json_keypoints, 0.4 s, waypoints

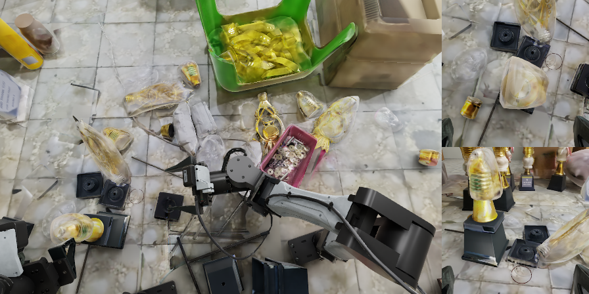R 252 89 181, 18 98 -9, 98 -17 3, 89. L 192 331 279, 53 2 -85, -2 -100 -4, 90. Camera 148 1 765, 28 -9 -96, -30 -95 0
{"right": {"points": [231.3, -28.7, 192.3, 198.8, 98.3, 179.5, 306.1, 79.4, 182.5]}, "left": {"points": [128.1, 328.3, 380.2, 191.0, 276.1, 276.6, 193.4, 386.0, 281.1]}}

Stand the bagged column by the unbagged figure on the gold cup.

{"right": {"points": [231.3, -28.7, 192.4, 198.4, 98.4, 179.6, 306.4, 79.4, 182.6]}, "left": {"points": [117.0, 323.7, 395.5, 188.9, 268.3, 299.6, 189.4, 378.3, 299.6]}}
